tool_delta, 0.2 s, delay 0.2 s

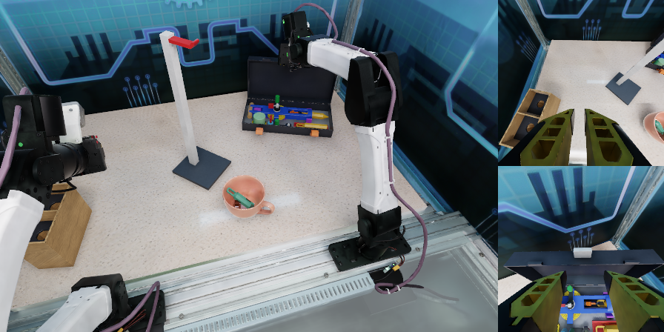R 155 469 902, 11 52 85, 99 0 -12, 54. L -329 417 401, -21 64 74, 96 0 27, 14. Camera 694, 0 75 66, 100 0 0

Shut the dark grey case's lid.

R506499501501502501499 L500500500500500500499
